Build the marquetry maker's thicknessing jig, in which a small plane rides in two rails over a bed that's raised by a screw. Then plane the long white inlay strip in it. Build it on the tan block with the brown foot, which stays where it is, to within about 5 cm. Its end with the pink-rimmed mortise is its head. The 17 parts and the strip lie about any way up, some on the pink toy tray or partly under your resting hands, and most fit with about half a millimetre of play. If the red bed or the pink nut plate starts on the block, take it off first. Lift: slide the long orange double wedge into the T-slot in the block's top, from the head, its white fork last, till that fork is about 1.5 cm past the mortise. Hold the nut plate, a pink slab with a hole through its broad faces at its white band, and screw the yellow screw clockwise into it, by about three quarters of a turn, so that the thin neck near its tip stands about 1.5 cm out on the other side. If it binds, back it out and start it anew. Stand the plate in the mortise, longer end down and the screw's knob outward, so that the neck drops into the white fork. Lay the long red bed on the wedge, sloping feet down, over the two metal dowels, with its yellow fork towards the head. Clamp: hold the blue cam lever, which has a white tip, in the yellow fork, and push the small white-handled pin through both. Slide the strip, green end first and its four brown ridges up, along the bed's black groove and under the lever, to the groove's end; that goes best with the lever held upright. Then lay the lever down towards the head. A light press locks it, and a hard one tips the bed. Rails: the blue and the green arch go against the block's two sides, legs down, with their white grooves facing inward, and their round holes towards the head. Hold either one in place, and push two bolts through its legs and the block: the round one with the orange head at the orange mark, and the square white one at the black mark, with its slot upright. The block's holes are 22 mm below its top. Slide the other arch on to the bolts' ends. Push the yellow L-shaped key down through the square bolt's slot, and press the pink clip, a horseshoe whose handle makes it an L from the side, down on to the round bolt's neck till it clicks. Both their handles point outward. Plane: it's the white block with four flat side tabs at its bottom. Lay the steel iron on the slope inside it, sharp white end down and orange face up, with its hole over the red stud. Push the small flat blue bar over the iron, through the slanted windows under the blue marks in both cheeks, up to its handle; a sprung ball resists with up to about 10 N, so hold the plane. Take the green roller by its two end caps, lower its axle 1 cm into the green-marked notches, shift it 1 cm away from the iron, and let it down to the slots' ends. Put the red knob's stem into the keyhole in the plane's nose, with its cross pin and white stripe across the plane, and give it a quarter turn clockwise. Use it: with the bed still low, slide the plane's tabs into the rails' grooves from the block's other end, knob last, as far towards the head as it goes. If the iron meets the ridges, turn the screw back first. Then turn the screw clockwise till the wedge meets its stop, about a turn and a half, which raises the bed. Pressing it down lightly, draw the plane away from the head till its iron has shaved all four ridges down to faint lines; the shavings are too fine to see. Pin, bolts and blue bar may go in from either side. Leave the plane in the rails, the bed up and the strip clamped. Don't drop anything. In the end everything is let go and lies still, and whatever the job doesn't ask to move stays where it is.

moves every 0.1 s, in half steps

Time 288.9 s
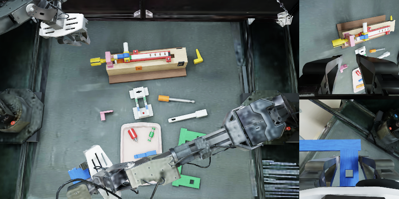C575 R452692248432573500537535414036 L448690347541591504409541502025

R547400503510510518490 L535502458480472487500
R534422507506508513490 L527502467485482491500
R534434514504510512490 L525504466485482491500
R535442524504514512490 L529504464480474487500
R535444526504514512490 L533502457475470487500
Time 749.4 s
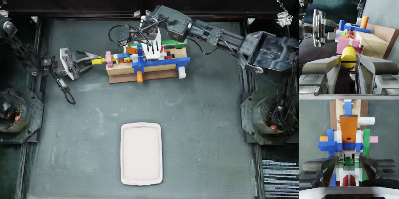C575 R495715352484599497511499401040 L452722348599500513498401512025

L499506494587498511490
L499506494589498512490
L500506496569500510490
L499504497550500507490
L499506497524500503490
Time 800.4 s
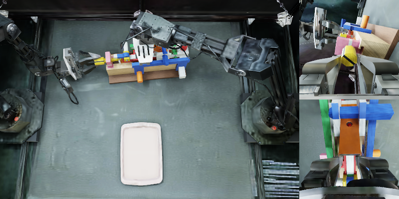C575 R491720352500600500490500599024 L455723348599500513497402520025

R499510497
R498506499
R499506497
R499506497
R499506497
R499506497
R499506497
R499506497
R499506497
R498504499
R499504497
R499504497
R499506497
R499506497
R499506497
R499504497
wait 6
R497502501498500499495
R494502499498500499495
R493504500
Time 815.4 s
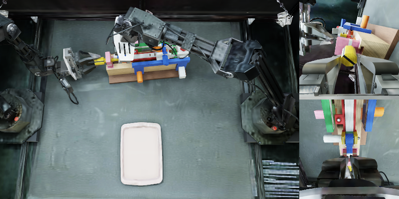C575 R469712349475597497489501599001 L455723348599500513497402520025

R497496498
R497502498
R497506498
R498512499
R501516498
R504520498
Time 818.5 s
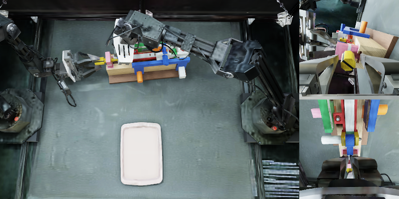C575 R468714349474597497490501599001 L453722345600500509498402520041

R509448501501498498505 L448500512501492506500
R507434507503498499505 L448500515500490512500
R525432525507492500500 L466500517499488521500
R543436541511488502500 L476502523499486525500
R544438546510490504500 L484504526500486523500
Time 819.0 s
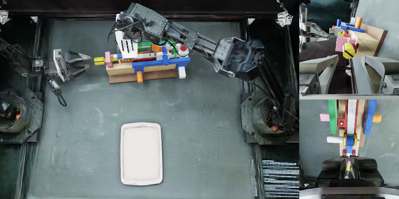C575 R473707350478598497483499598001 L446722346598512514508403522041

R555436552510492504500 L485508533500484523500
R564440553511488502500 L482512541500480523500
R566442550512486500500 L483514543500480523500
R571440549512486500500 L480516551499478525500
R575442546512486500500 L477516556499476525500
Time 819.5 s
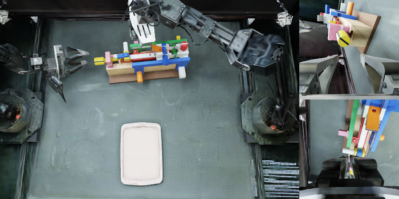C575 R486699360480598500471494596001 L442725351592530525524406525041

R567450539510488499500 L481512554501478522500
R573452538510490499500 L478512559500474523500
R577456536510488499500 L474510569500472523500
R562460529510490499500 L480502563501476517500
R556464527507492500500 L475498571500472519500
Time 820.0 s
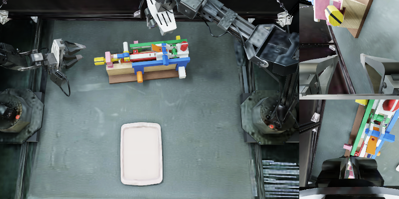C575 R499693366483598503461490592001 L436729360580546537536412532041

R553468521507492500500 L470498580499466521500
R553470521507492500500 L463492587498462522500
R551470520507492500500 L459488585496460521500
R550474519507492500500 L457480584495458520500
R549474516507492500500 L457476581496458518500
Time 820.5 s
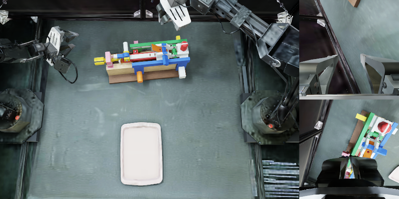C575 R509691368485599504454489588001 L427729373558562553541422546041

R549476516508494498500 L459472574494458517500
R549476516508494498500 L460468569492458516500
R549478516506492499500 L462462561490458513500
R550480514506492499500 L465458553488458512500
R548482513506494499500 L468454544486458510500
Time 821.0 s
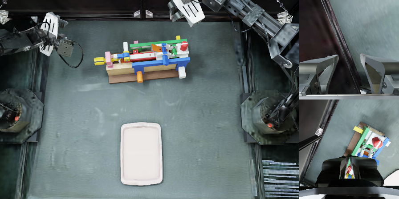C575 R518689370487599506447488584001 L417725382531574560536433565041

R548484511506494499500 L472452534485460509500
R546484509506494499500 L476448523481460507500
R548486511506494499500 L480444513478462505500
R548486511506494499500 L489440503475464506500
R546488509506492499500 L495438492472468504500
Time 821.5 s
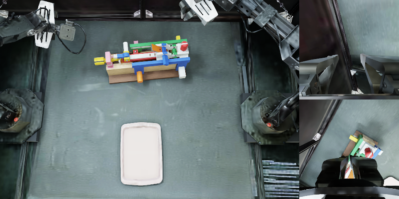C575 R527688371489599506442488580001 L411718382507586551521449584041

R547488508506492499500 L505432480470472503500
R545490507506494499500 L512430470467476501500
R545490507506494499500 L520426460465484500500
R542492507507494497500 L525422456463490499500
R531492507504496498500 L522438471475496499500
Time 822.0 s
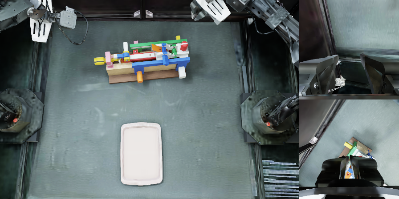C575 R535687371491599507436488576001 L411706372497596526509474596041

R532494506504496498500 L526434474477504495500
R536494506504496498500 L530426471474510493500
R532494506 L527434479476508493500
R533496504504496498500 L522444499486514489500
R537498504504494498500 L517450518492522486500
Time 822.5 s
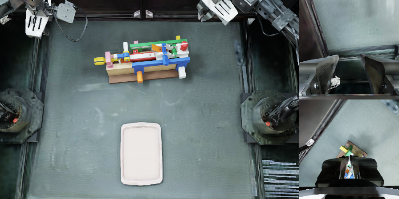C575 R541688370492599507433489573001 L415696366500599510517490598041

R543498503504494498500 L510462522497514489500
R545498504504494498500 L506474520501504491500
R544498501504494498500 L509482515501502494500
R542500500504494498500 L508484514
R542502500505492496500 L508484514
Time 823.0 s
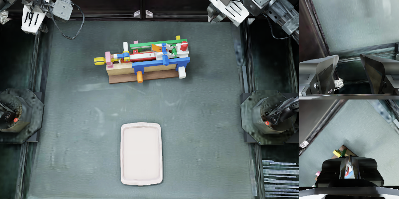C575 R549689369494600508428490568001 L415693367503600509521491597041

R540504499505492496500 L508484514
R539504498504494498500 L508484514
R539504501504494498500 L508484514
R528500503 L505490510
R525502501501498498500 L502494508
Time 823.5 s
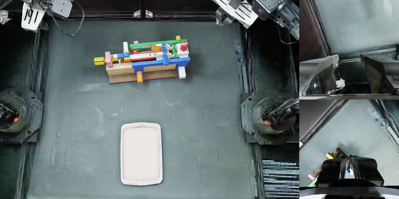C575 R556690368496600509424491564001 L416692368505599510521490597041

R523502500501498498500 L502498504
R525502501502498497500
R520502503
R517502503503498499500
R520502503
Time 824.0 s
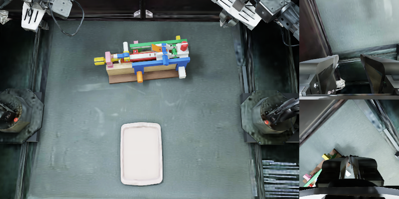C575 R559691367497600509422492562001 L416692368505599510521490597041

R520502503503498499500
R521502501501498498500
R515502502
R511500505
R506500506
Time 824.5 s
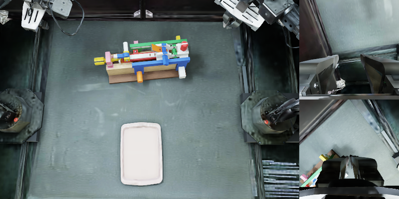C575 R561691366497600509421492561001 L416692369505599510521489597041

R506500506
R506500506
R504500505
R504500505
R506500506
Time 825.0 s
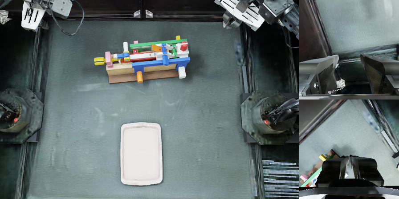C575 R561691366497600509421492561001 L416692369505599510521489597041

R506500506
R504500505
R504500505
R506500506
R504500505
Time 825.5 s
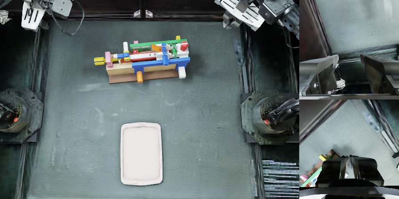C575 R561691366497600509421492561001 L416692369505599510521489597042

R504500505
R506500506
R506500506
R504500505
R504500505
R506500506
R506500506
R504500505
R504500505
R506500506
done
